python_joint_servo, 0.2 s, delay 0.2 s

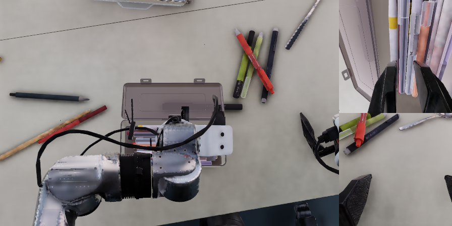R joints 12 -35 -23 0 17 15 37, 275 -320 35, 89 13 -44, 22 -97 15, 82. L joints -85 5 -79 4 -15 87 -48, 264 -45 44, 22 -3 -98, -96 15 -22, 19. Camera 142 -15 844, 20 -3 -98, -15 -99 0
right.servo_j([0.208, -0.603, -0.409, 0.008, 0.300, 0.266, 0.642])
right.gripper.move(0.082)
left.servo_j([-1.477, 0.093, -1.383, 0.076, -0.269, 1.517, -0.846])
left.gripper.move(0.019)

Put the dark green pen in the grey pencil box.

left.servo_j([-1.470, 0.096, -1.389, 0.071, -0.253, 1.504, -0.842])
